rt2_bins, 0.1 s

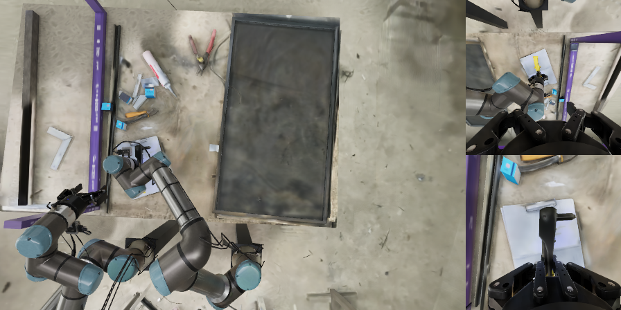R 456 294 71, -1 0 -100, 15 -99 0, 19. L 368 337 423, 47 0 -88, 1 100 1, 88. Camera 432 -188 1393, 8 0 -100, 5 -100 0

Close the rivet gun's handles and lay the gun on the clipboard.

0 128 129 128 128 128 128 255 128 128 128 128 128 128 0
